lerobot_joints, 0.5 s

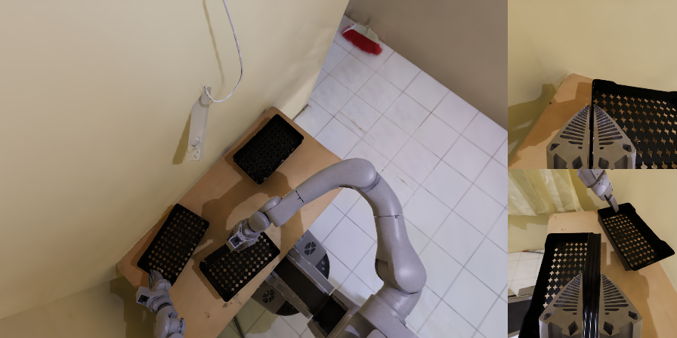R joints 23 -41 -107 -116 76 -44 9, 430 75 175, 7 50 -87, 99 -13 1, 38. L joints -15 80 123 -102 -114 0 24, 609 428 93, 67 4 -74, 24 -96 17, 6. Camera 400 -34 1366, 16 -16 -97, -72 -69 -1
{"right_j1.pos": 23.2, "right_j2.pos": -41.0, "right_j3.pos": -107.4, "right_j4.pos": -116.1, "right_j5.pos": 76.4, "right_j6.pos": -44.5, "right_j7.pos": 9.4, "right_grip.pos": 32, "left_j1.pos": -14.5, "left_j2.pos": 80.0, "left_j3.pos": 123.3, "left_j4.pos": -102.2, "left_j5.pos": -114.0, "left_j6.pos": 0.2, "left_j7.pos": 23.8, "left_grip.pos": 5}

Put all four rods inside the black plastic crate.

{"right_j1.pos": 16.5, "right_j2.pos": -38.7, "right_j3.pos": -103.4, "right_j4.pos": -124.5, "right_j5.pos": 82.0, "right_j6.pos": -48.7, "right_j7.pos": -3.9, "right_grip.pos": 26, "left_j1.pos": -12.8, "left_j2.pos": 81.9, "left_j3.pos": 123.2, "left_j4.pos": -98.2, "left_j5.pos": -115.7, "left_j6.pos": -0.4, "left_j7.pos": 21.8, "left_grip.pos": 0}
